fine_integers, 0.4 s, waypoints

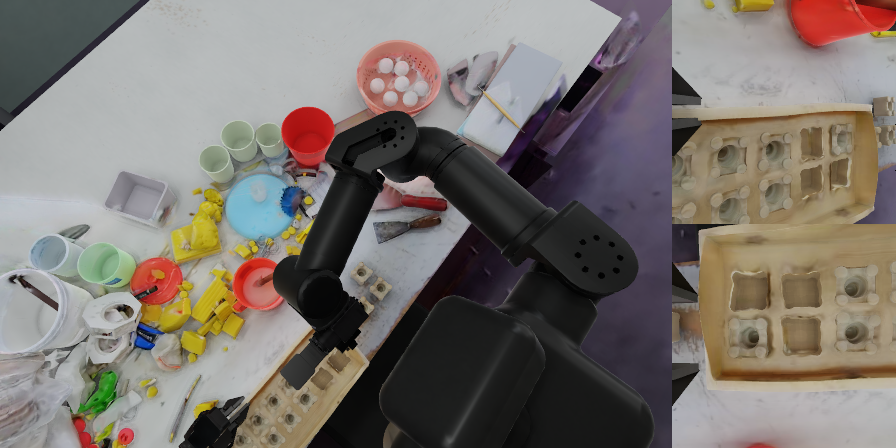R 211 21 133, 0 3 -100, 100 -7 0, 46. L 276 269 85, -5 -64 -77, -100 7 0, 10. Camera 185 52 1071, 18 -23 -96, -78 -62 0
21071,2131,13289,-22853,-21285,-354,4562,27558,26894,8550,17503,-18720,6284,973

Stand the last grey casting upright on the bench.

21894,5596,9889,-22869,-21202,-326,4481,27524,26882,8574,17591,-18651,6422,0
